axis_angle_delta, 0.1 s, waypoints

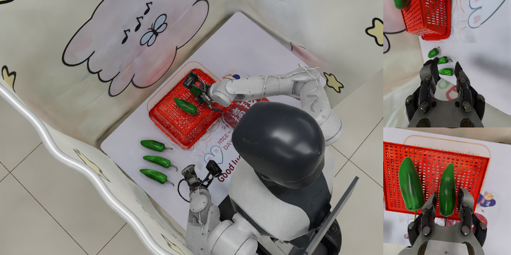R 451 -192 122, 50 4 -87, 8 -100 0, 52. L 265 105 132, 57 -40 -72, -76 7 -65, 34. Camera 133 265 1608, 16 -20 -97, -78 -62 0

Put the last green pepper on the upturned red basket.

right position: -0.3 -0.6 2.5; rotation: 0.72 0.68 0.14 0.2; gripper: 5.3
left position: 0.0 0.0 0.0; rotation: -0.91 0.19 -0.38 0.1; gripper: 3.5
